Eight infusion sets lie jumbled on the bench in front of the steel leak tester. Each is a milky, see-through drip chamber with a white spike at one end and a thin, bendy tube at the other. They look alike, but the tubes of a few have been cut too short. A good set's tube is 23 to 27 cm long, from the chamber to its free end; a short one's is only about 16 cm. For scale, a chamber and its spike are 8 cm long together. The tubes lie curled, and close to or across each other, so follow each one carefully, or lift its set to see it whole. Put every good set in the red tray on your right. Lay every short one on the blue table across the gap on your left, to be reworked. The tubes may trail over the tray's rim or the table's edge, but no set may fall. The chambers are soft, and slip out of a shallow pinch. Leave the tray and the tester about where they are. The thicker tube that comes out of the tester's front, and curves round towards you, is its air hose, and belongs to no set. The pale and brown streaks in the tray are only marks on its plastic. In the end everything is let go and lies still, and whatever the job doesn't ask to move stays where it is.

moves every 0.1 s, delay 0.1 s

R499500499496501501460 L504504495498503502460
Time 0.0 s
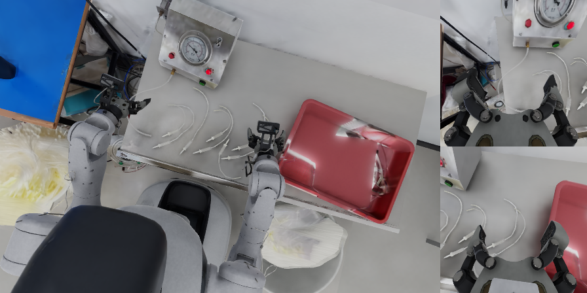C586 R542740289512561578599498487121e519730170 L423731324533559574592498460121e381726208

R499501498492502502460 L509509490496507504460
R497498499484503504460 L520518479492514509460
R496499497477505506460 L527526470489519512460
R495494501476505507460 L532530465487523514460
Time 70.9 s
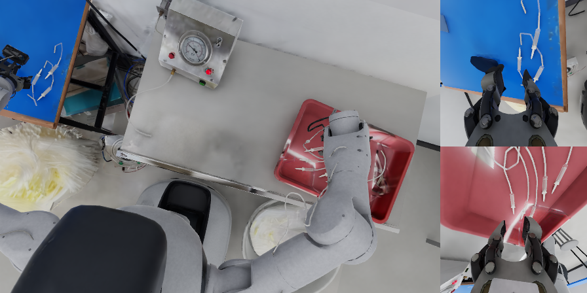C586 R597743272517598490511488401036e559633223 L310749345483582554580544459035e327662240

done
